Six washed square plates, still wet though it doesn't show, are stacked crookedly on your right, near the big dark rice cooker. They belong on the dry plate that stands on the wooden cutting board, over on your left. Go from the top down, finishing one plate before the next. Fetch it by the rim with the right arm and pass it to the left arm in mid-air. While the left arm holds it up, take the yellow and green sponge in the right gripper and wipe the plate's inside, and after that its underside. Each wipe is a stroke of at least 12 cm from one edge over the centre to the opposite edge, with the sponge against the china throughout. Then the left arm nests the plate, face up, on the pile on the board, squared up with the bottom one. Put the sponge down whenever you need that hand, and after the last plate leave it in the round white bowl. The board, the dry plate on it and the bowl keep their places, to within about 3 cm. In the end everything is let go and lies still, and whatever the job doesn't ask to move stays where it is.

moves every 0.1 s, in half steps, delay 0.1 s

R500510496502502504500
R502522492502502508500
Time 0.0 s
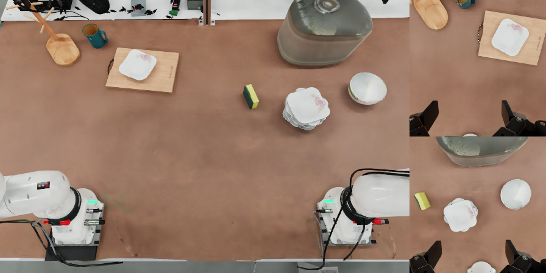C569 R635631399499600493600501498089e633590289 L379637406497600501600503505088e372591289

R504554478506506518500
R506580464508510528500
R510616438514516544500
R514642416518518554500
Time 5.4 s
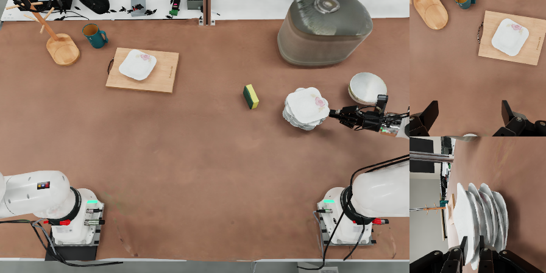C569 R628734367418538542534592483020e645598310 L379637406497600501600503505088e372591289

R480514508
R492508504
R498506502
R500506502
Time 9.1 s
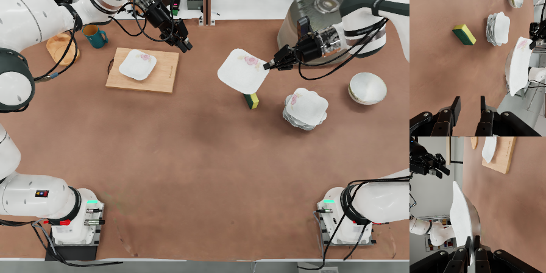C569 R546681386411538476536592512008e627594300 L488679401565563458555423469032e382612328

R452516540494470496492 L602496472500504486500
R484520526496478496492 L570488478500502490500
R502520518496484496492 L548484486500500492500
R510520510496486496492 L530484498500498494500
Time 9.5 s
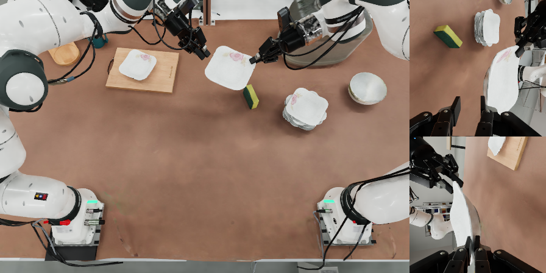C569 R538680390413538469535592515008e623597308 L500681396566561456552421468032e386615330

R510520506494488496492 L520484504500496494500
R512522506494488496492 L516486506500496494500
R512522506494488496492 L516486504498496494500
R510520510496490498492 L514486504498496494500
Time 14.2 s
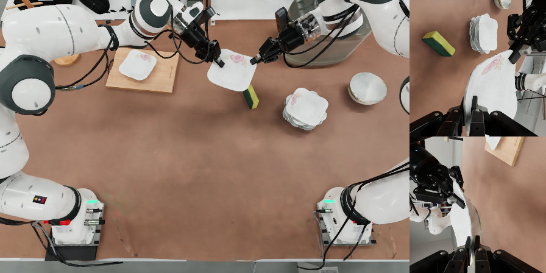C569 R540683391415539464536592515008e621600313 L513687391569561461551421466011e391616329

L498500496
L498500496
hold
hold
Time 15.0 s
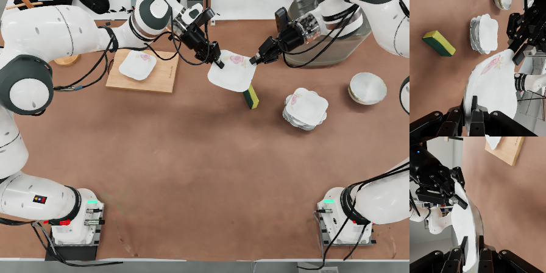C569 R539683391415539464535592516030e621600313 L513689390569561461552421467011e391615329

L500488504
R504502504 L500486506
R504504502 L500488506
R504504502 L500492504
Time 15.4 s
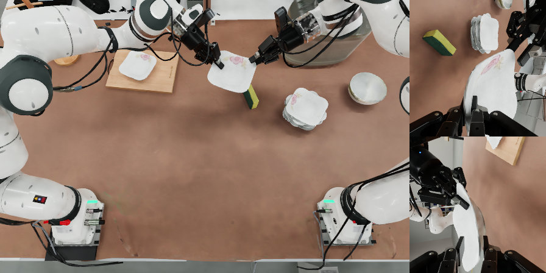C569 R539682391415539464536592515030e621600313 L513688390569562462552421466011e391615328

R504504502 L500496504
R504504502
R504504502
R508500504
R514498506
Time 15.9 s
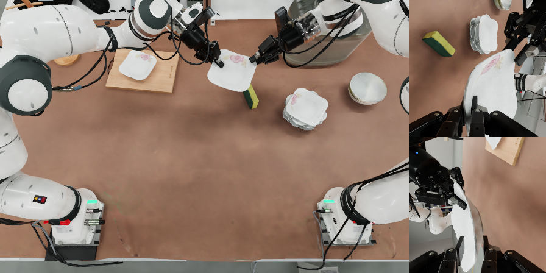C569 R540682391415539464536592515030e621600313 L513687390569562462552421466011e391614328

R530496512502500496500 L494502502500498498490
R544496518502500492500 L490502502502496496490
R562516522508500476540 L474502502510486490490
R578538520514498462540 L460502500516478484490
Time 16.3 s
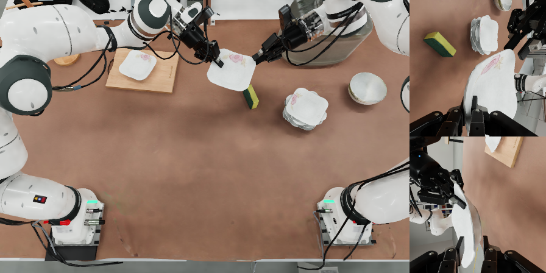C569 R544682394415540466538592514031e622600313 L512687392571561464551421467011e389613327

R580578516524500438540 L444504492522472484490
R576606512530502420540 L430506482524470486490
R558630498536502406533 L434506476522476492490
R542644482540502398521 L442508476520480496490
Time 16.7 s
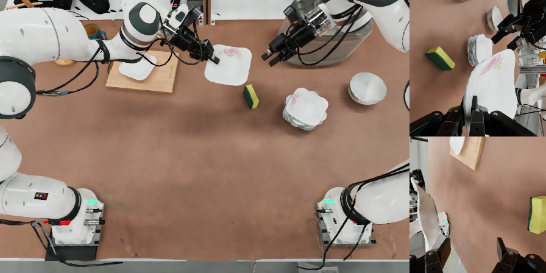C569 R556694399431566471563575521074e622599311 L508686394580555477546418467011e385608322

R522650468542502400508 L458508478514488500490
R508648462542500404500 L474508484510492502490
R502640464536498420500 L484506488506496502490
R500632472530496434500 L492504492
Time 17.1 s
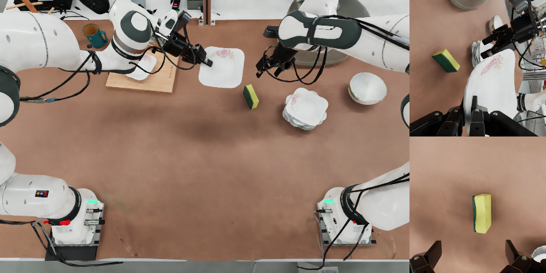C569 R559720395480597490593522528089e615598306 L503687392582555485548419465011e383602315

R504614488522496456500 L494504494
R506602502514494472500 L494504494
R508574510510494484500 L494502494
R510550514508492490500 L494500494
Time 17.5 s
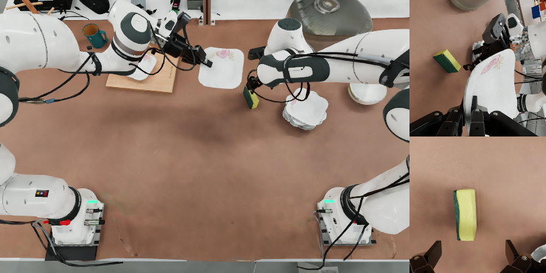C569 R559736392497600496596504528089e609601308 L502687392582555486548420465011e383602315

R506524514508492494500 L496498496
R502506512508492496500 L498496498
R500500510508492496500
R500498508506492496500
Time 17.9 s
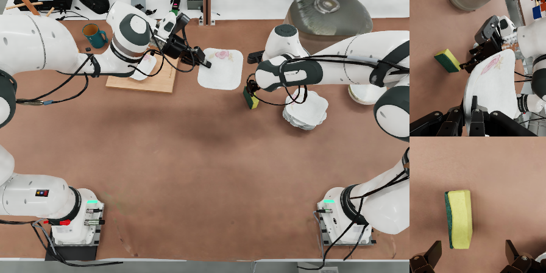C569 R559739392498600497596503528089e607602310 L502687391582556487548420464011e382601314

R502498508506492496500
R500498508506492496500
R500498506506494496500
R498500502504496496500
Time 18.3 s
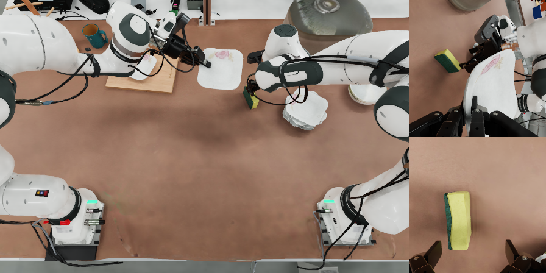C569 R560739393499600499595501530089e607602310 L502687391582556487548420464011e382601313

hold
hold
hold
hold
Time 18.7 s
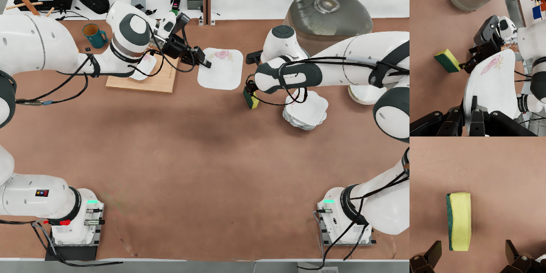C569 R559739393500600500595500531089e606602310 L502687391582556487548420464011e382601313

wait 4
R496506498
R490512496
R482532494
R474550494
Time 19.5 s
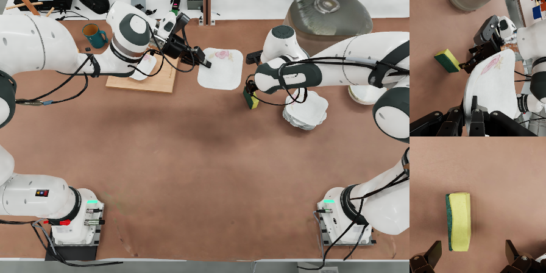C569 R559739393500600500595500531089e605603310 L502687391582556487548420464011e382601313

R480574494
R486590496
R500578502
R510558506
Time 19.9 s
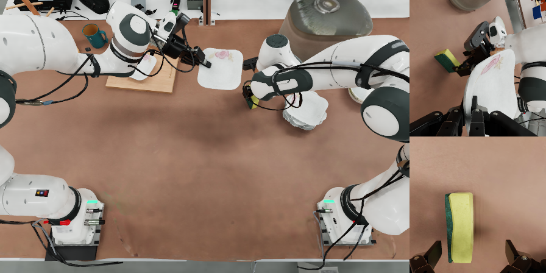C569 R558750392502600501595498532089e602606313 L502687391582556487548420464011e382601313

R522520512
R532486518498502506500
R542466522498500506500
R548458520498498506500
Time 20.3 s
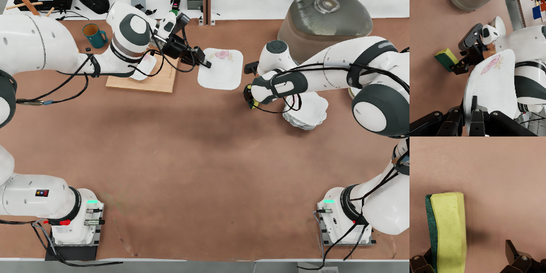C569 R562754394502600501595497530089e602608316 L502687391582556487548420464011e382601314

R552456514496496506500
R552458506496496504500
R530452492494496504500
R508446482494496504500
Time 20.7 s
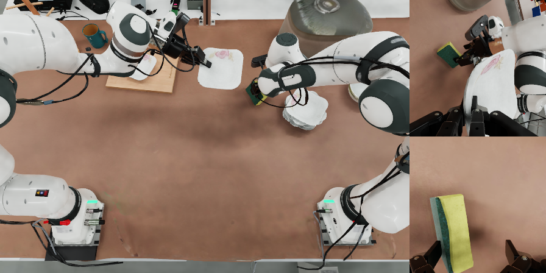C569 R568750399502600502596498529089e605607316 L502687391582555487548420464011e382601314

R490448476494496504500
R484452474496494504500
R486464474496496504500
R492476476496496502500
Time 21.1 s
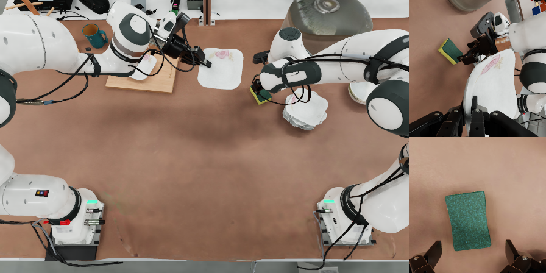C569 R567744399501600502595499530089e606605314 L502687391582555487548420464011e382601314

R498484476496496502500
R500488478
R502486480
R500486482
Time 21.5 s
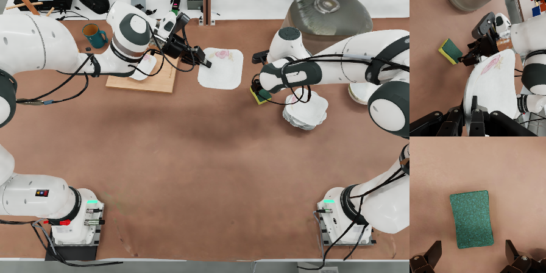C569 R566744398501600501595499530089e607604313 L502687391582555487548420464010e382601314

R500486484
R500488488
R502492494
R504498498
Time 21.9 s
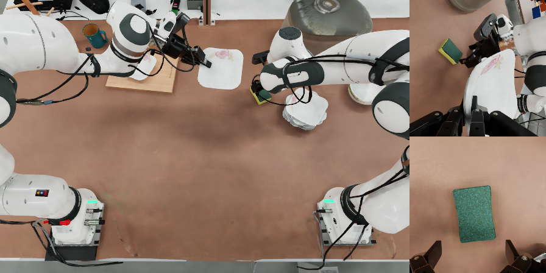C569 R566742396500600500595499531089e608603312 L502687391582555487548420464010e382601314

R504502502
R502504502
R498504502
R496504502
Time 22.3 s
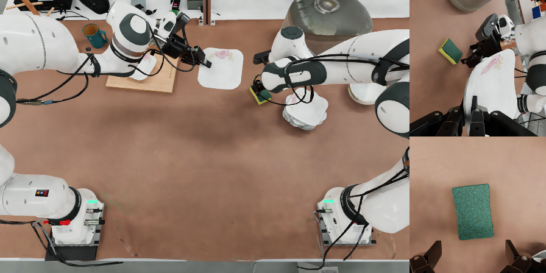C569 R567742396500600500595500532089e608603311 L502687391582555487548420464010e382601314

R496504502
R496504502
R498504504
R498504504
R498504504
R496512510500496500500
R494522516500492500500
R494548522500488500500
R492574530500484500500
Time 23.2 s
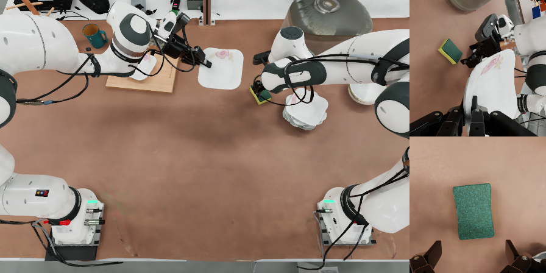C569 R567743395500600500594500535089e608604313 L502687391582555487548420464010e382601314

R490588532500488500500
R488592530500494502500
R486574526
R484554522
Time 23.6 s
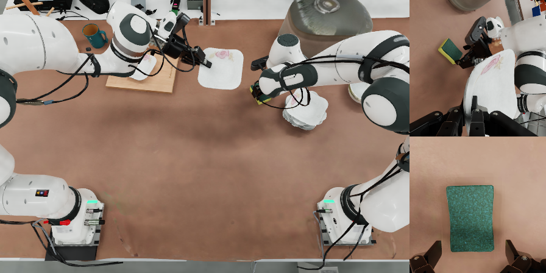C569 R568755397501600499592500540089e605608318 L502687391582555487548420464010e382601314

R484528520
R484512518
R486504518
R488502516
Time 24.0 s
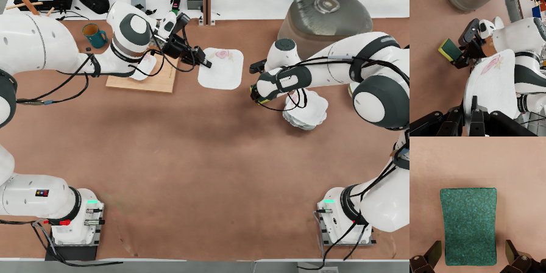C569 R567758397501600499592500540089e604611321 L502687391582555487548420464010e382601314

R488504514502500502460
R490506512502500502460
R494508508500500500460
R496508506500500500460
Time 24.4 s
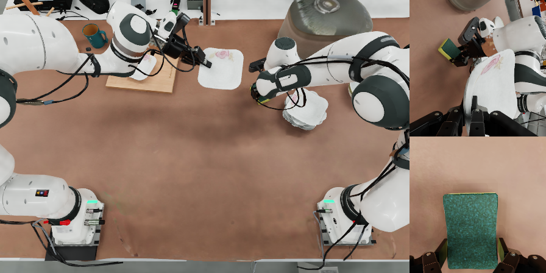C569 R566757399500600500592500540057e603611321 L502687391582555487548420464010e382601314

R498506504500500500460
R500504502500500500460
R500502500500500500460
R502502498500500500460
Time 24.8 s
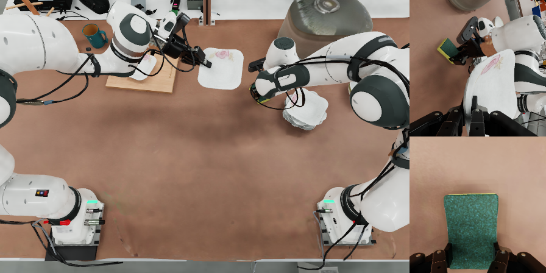C569 R566758399500600500592500540054e603611321 L502687391582555487548420464010e382601314

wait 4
R502492498
R502484498
R500456494502494502490
R498426488506490506490
R492380472514476516490
R488342450520462526490
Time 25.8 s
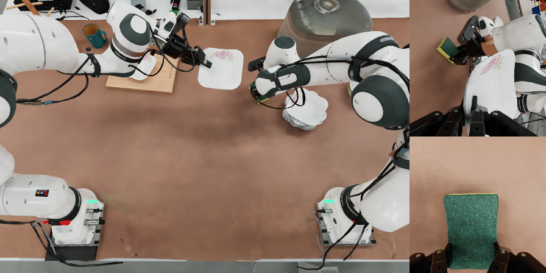C569 R564754401497600502590502544054e606608318 L502687391582555487548420464010e382601314

R490322420528448538490
R504348414524454532490
R514360406526454530490
R518390416524460524490
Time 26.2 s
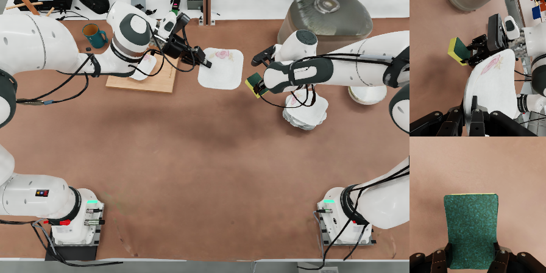C569 R559733395476596511575512565054e615598306 L502687391582555487548420464010e382601314

R508384412528454526490
R506402424524464520490
R500378412528456526490
R502400424522466520490
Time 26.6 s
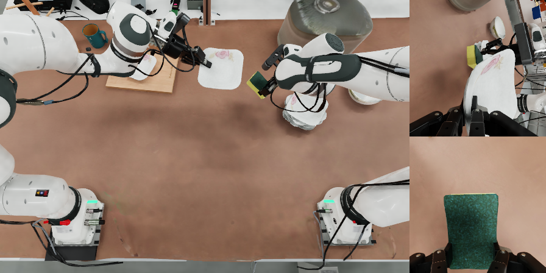C569 R558720387460590516557511581054e622592291 L502687391582555487548420464010e382601314

R494374406522462524490
R486350388522458528490
R479324372522456530490 L512500498
R479306362522460530490 L524500496
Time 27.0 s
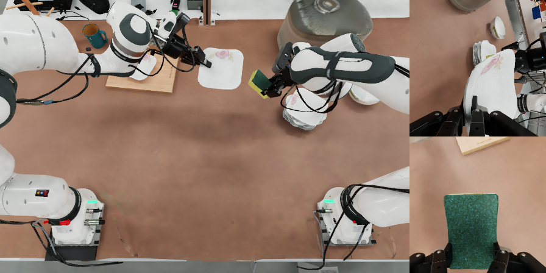C569 R554703378446583516538507592054e630590274 L502687391582555487548420464010e383601314

R473314364520466526490 L538500494
R465330370518468524490 L550504494
R444372394514474518490 L552506500
R428406418508480514490 L550510504
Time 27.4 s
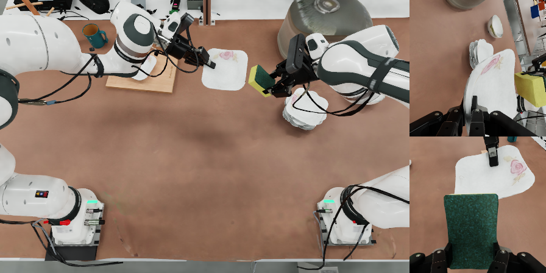C569 R547676363434573514522501598054e640591255 L507686389582555485547419465010e384602314

R418450448502488508490 L536510508
R410474472498492504490 L520510510
R424486490 L510510512
R436494502 L504508512
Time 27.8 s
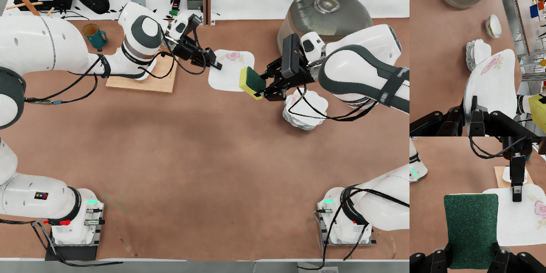C569 R536670357431571512515498599054e642592252 L511686388583554485547419465010e386603316

R458496504494502502490 L502508512
R474496502494504502490 L502508510
R486492498496504502490 L504506508
R490488492 L504504504
